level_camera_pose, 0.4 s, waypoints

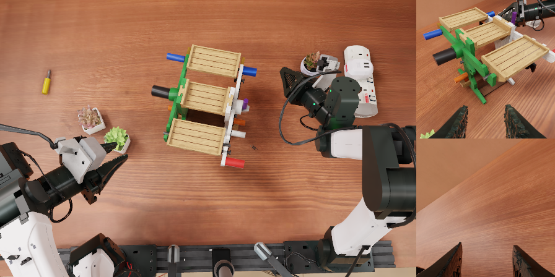R 194 791 416, -46 32 83, 74 65 16, 37. L -182 643 171, 69 41 59, 64 2 -77, 27. Camera 880, -1 95 30, 100 1 0
R549698354454532583574565516037 L455661293569541559564502423027

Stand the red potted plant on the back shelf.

R563700349492546589598517500037
